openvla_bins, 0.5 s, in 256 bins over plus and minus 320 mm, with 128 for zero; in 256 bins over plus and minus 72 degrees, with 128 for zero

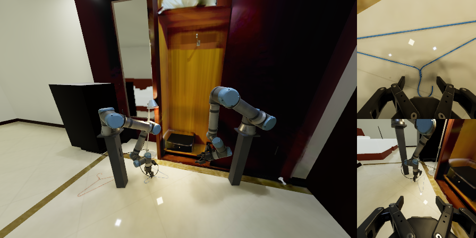R 168 382 1070, -82 35 46, 35 -33 88, 88. L -354 692 1360, -1 94 35, 79 23 -57, 88. Camera 1154, 1 -94 -35

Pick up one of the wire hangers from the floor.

128 128 128 128 128 128 255 128 128 128 128 128 128 137
